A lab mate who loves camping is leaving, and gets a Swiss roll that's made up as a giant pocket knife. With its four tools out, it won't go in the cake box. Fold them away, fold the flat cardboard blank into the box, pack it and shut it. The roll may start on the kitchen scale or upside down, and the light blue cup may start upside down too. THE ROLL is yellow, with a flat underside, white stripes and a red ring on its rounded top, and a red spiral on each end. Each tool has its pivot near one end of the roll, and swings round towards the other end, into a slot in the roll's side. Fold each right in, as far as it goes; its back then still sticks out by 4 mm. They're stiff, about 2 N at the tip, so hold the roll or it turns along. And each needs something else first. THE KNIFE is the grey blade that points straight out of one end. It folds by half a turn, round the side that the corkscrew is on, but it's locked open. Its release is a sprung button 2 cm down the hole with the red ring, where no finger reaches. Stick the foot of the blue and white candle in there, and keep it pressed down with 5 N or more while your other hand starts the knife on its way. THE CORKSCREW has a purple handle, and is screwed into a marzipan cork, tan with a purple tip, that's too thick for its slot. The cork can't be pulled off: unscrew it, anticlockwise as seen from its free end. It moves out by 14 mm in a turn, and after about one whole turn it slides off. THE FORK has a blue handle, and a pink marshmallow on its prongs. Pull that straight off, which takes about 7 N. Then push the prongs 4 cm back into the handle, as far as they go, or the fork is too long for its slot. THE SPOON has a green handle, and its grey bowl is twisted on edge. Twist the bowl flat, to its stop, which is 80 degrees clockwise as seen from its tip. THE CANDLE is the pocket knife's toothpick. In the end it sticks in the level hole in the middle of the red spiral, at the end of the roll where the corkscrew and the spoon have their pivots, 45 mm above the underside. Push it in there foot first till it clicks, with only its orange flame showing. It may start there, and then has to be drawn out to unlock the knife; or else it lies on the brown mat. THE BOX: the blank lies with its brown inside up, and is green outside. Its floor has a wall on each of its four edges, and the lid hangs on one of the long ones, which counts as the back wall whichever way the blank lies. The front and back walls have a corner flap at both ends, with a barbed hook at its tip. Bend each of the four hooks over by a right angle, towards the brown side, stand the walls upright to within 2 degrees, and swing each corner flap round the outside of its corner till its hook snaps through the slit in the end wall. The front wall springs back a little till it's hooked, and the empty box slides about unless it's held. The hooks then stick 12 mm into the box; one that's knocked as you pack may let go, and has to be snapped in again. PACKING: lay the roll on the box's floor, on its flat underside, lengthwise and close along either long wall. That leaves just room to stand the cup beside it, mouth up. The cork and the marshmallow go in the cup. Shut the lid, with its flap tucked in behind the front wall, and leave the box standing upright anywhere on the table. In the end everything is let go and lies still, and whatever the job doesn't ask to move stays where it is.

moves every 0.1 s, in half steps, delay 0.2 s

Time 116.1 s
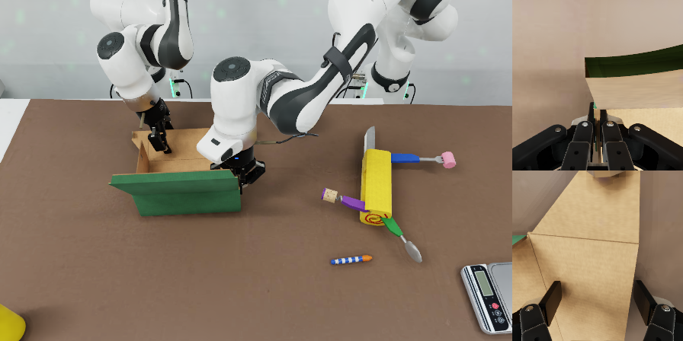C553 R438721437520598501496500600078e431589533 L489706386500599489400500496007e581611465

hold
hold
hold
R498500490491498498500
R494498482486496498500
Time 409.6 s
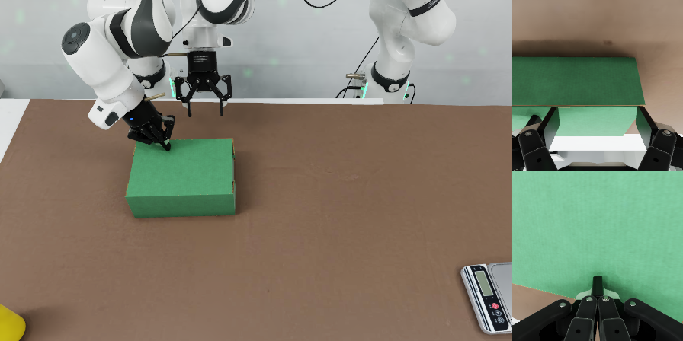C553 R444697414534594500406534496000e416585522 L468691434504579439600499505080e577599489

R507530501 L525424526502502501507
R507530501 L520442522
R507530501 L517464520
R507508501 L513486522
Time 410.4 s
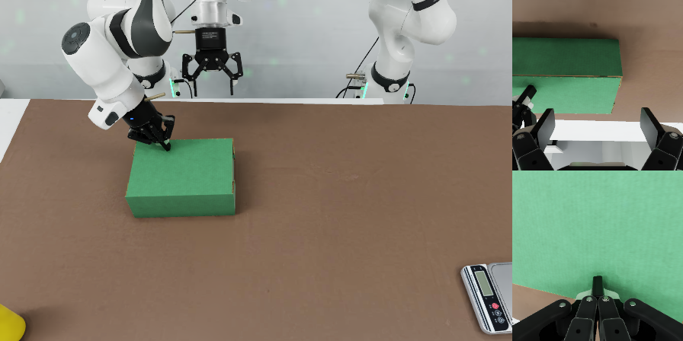C553 R444697414534594501406534496000e416585522 L473677437503578437600500506087e585593498

R458414494 L510504522
R440414494 L510504522
R426418495500496506500 L510504522
R430430496502496507500 L510504522
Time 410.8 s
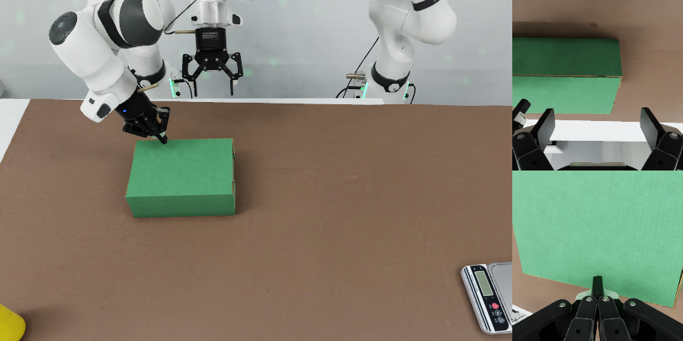C553 R442689413537593501407537497000e415585525 L473677436503578437600500506087e585593498

R444434498502496507540 L511502517
R462438499502496510540 L511500512
R473442498502494510540 L509496505
R477446499502496510540 L507496501
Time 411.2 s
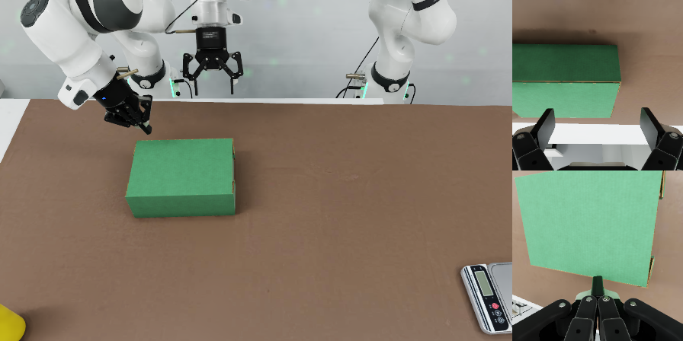C553 R435680413539592501408539497007e415586528 L474678439504579439600500505087e585593498

R476452501502496510540 L506496500
R475460502504498511540 L506496500
R473464501504498511536 L504496501
R475466502504500511523 L504496501
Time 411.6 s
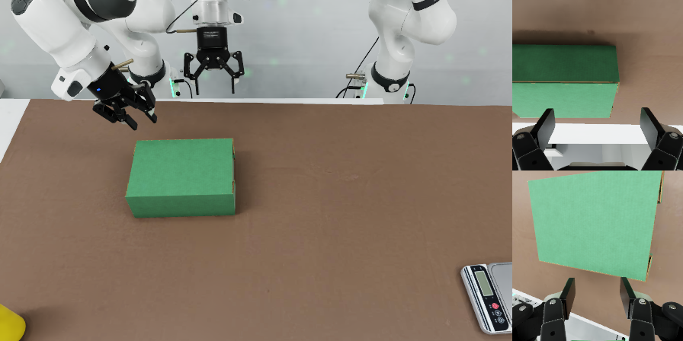C553 R434674413539592501408539495058e415586529 L474678439504579439600500505087e585592498

R473466501504500511510 L504496501
R475466502504500511500 L504496501
R475470502504500511500 L504496501
R477476502504502511500 L504496501
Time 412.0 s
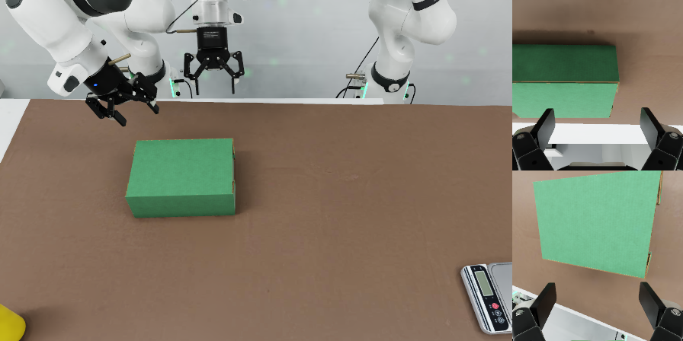C553 R434671412539592501408539494088e415586530 L474678439504579439600499505087e585592498

R477482502504502511500
R476486503505502512500
R476486503505502512500
R476486503505502512500
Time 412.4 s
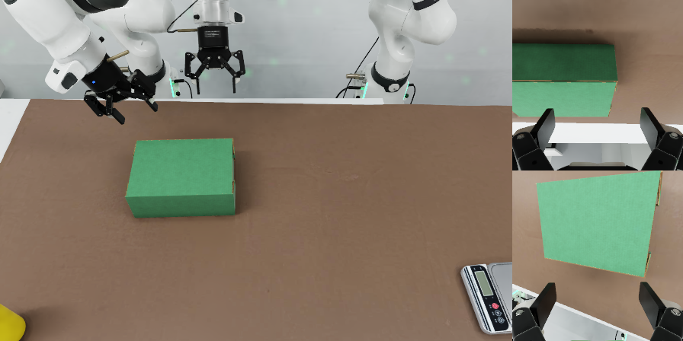C553 R434669412539592501408539494088e415586530 L475678439504579438600499506087e586592499

R477486502504502511500 L497504500
R477486502504502511500 L496502499
R482486500502502510500 L494502500
R486490501502500510500 L494502500
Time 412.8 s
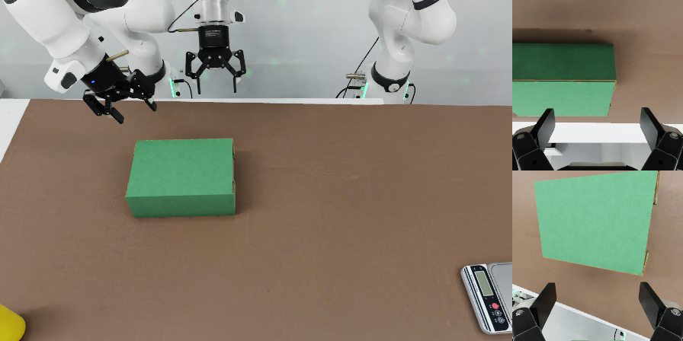C553 R433669413538592501408538494088e415586530 L475678439504579438600499506087e586592499

R487492503504500508500 L494502500
R487492503504500508500 L494502500
R487492503504500508500 L496502499
R489492501504502508500 L496502499
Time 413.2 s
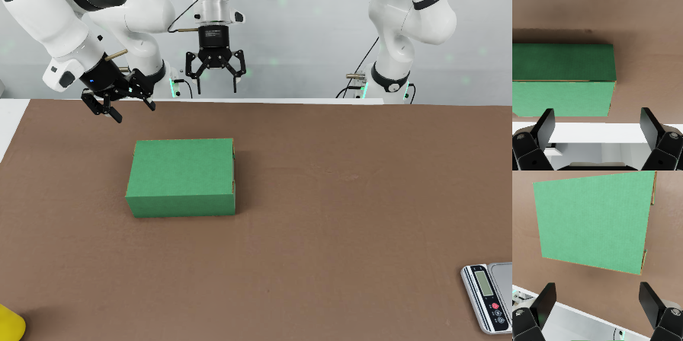C553 R432668413538593501408538494088e415586530 L475678439504579438600499506087e586592499

R487492500504502508500 L496502499
R487492500502502507500 L494502500
R487492500502500507500 L494502500
R489492501502500507500 L494502500
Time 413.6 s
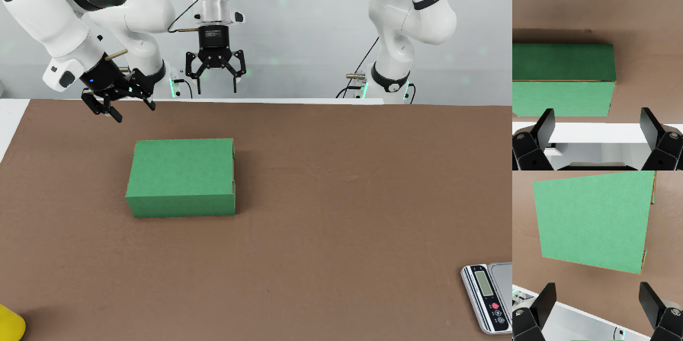C553 R432668413538593501408538495088e415586530 L475678439504579438600499506087e586592499

R489492501502500507500 L494502500
R489492501502500507500 L496502499
R489492501502500507500 L496502499
R489492501502500507500 L496502499
R490492499502500507500
R493496499
hold
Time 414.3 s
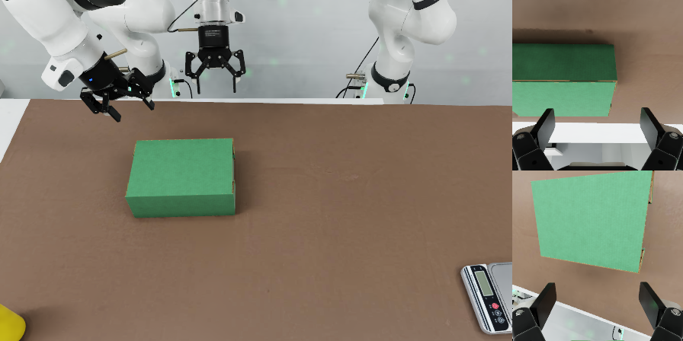C553 R431668413536593502407536494088e415586530 L475678439504579438600499505087e586592499

hold
hold
hold
hold
hold
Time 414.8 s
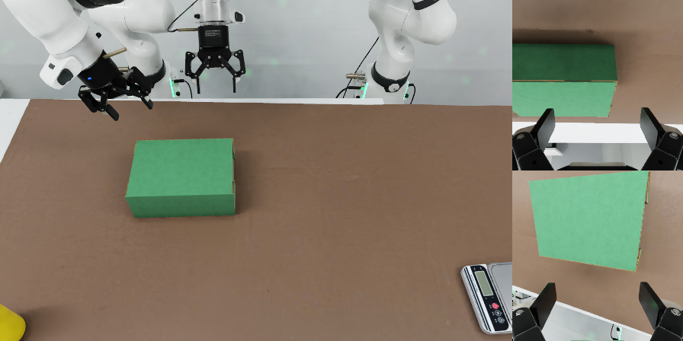C553 R431667413535594502406535495088e415586530 L475678439504579438600500505087e586592499

hold
hold
hold
hold
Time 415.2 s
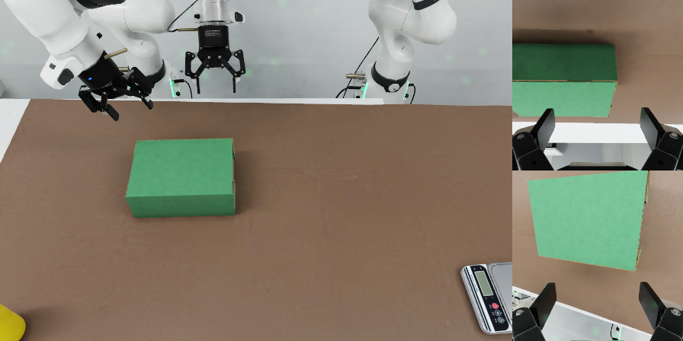C553 R431667413534594502406534495088e415586530 L475678439504579438600500505087e586592499

hold
hold
hold
hold
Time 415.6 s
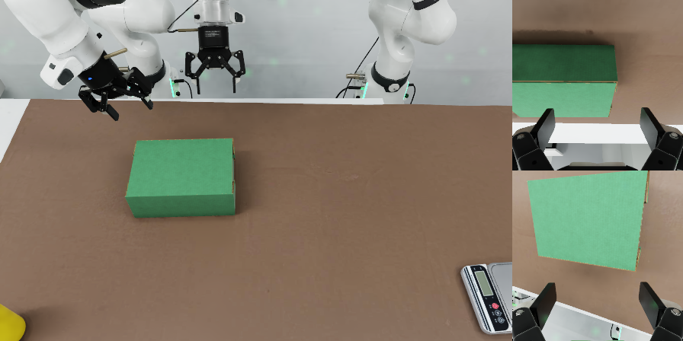C553 R431667413534594502406534495088e415586530 L475678439504579439600500505087e586592499

done
